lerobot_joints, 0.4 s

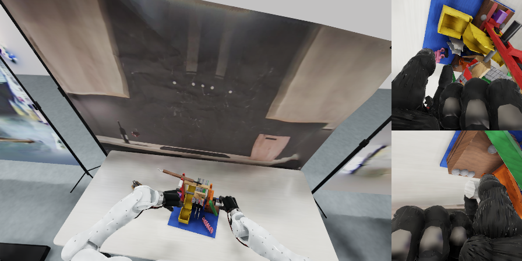R joints -64 -27 24 -107 -14 22 -15, 448 -180 109, 15 69 -70, -98 22 1, 15, tips -1 -126 181, -7 -161 180, -4 -125 121, 9 -127 111, 20 -126 101. L joints 58 -37 -53 -121 29 -28 -48, 354 83 244, -35 -19 -91, 69 -71 -12, 20, tips 4 125 184, -1 164 183, 1 125 124, 13 124 111, 23 124 101. Camera -57 -39 1274, 71 3 -71, 5 -100 1
{"right_j1.pos": -63.7, "right_j2.pos": -26.6, "right_j3.pos": 24.2, "right_j4.pos": -107.1, "right_j5.pos": -13.8, "right_j6.pos": 22.4, "right_j7.pos": -14.9, "right_grip.pos": 16, "right_thumb_x.pos": -0.7, "right_thumb_y.pos": -126.3, "right_thumb_z.pos": 181.3, "right_index_x.pos": -6.7, "right_index_y.pos": -160.7, "right_index_z.pos": 180.3, "right_middle_x.pos": -3.8, "right_middle_y.pos": -124.9, "right_middle_z.pos": 120.6, "right_ring_x.pos": 8.8, "right_ring_y.pos": -127.4, "right_ring_z.pos": 110.5, "right_little_x.pos": 19.9, "right_little_y.pos": -125.6, "right_little_z.pos": 100.6, "left_j1.pos": 57.8, "left_j2.pos": -37.2, "left_j3.pos": -52.5, "left_j4.pos": -121.3, "left_j5.pos": 28.8, "left_j6.pos": -28.4, "left_j7.pos": -47.7, "left_grip.pos": 22, "left_thumb_x.pos": 4.2, "left_thumb_y.pos": 124.9, "left_thumb_z.pos": 184.0, "left_index_x.pos": -1.2, "left_index_y.pos": 163.5, "left_index_z.pos": 182.7, "left_middle_x.pos": 1.1, "left_middle_y.pos": 124.5, "left_middle_z.pos": 123.9, "left_ring_x.pos": 12.9, "left_ring_y.pos": 124.4, "left_ring_z.pos": 111.1, "left_little_x.pos": 23.2, "left_little_y.pos": 123.7, "left_little_z.pos": 101.0}

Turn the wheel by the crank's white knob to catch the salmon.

{"right_j1.pos": -64.0, "right_j2.pos": -25.2, "right_j3.pos": 24.5, "right_j4.pos": -109.3, "right_j5.pos": -13.3, "right_j6.pos": 23.4, "right_j7.pos": -14.8, "right_grip.pos": 0, "right_thumb_x.pos": -0.8, "right_thumb_y.pos": -126.4, "right_thumb_z.pos": 181.3, "right_index_x.pos": -6.7, "right_index_y.pos": -160.8, "right_index_z.pos": 180.3, "right_middle_x.pos": -3.8, "right_middle_y.pos": -124.9, "right_middle_z.pos": 120.6, "right_ring_x.pos": 8.8, "right_ring_y.pos": -127.4, "right_ring_z.pos": 110.5, "right_little_x.pos": 19.8, "right_little_y.pos": -125.6, "right_little_z.pos": 100.5, "left_j1.pos": 57.8, "left_j2.pos": -37.2, "left_j3.pos": -52.5, "left_j4.pos": -121.3, "left_j5.pos": 28.8, "left_j6.pos": -28.4, "left_j7.pos": -47.7, "left_grip.pos": 25, "left_thumb_x.pos": 4.3, "left_thumb_y.pos": 125.0, "left_thumb_z.pos": 184.0, "left_index_x.pos": -0.8, "left_index_y.pos": 162.7, "left_index_z.pos": 182.3, "left_middle_x.pos": 1.2, "left_middle_y.pos": 124.5, "left_middle_z.pos": 124.0, "left_ring_x.pos": 12.8, "left_ring_y.pos": 124.4, "left_ring_z.pos": 111.1, "left_little_x.pos": 23.3, "left_little_y.pos": 123.7, "left_little_z.pos": 101.2}
